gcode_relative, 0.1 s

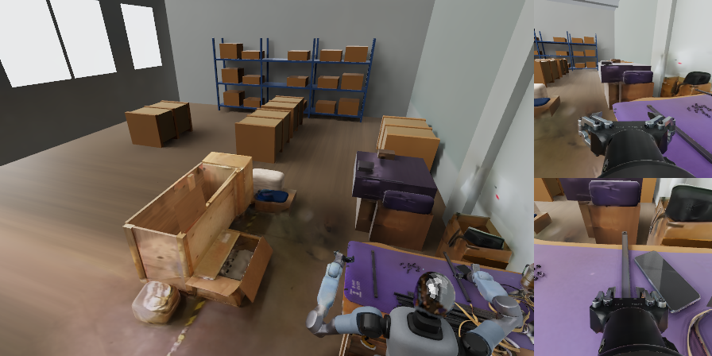R 804 -457 22, 71 7 -70, 10 -99 0, 47. L 666 335 140, 93 -25 -27, -25 -97 1, 103. Camera -922 442 1565, 84 27 -47, 31 -95 0

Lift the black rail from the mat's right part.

T1 G91 G1 X2.2 Y1.3 Z-2.9 A-0.2 B0.1 C0.2 S46.2
